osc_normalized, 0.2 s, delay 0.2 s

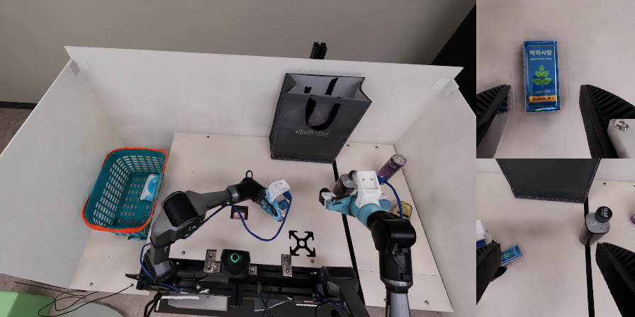R 205 -274 444, 73 5 -68, 8 -100 2, 94. L 253 -108 187, 14 -45 -88, -87 -49 11, 65. Camera -152 38 1113, 56 2 -83, 6 -100 2

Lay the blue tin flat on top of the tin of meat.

[0.046, 0.165, -0.294, -0.021, 0.104, 0.173, -1.00, -0.072, 0.224, 0.244, -0.041, -0.078, 0.071, -0.37]
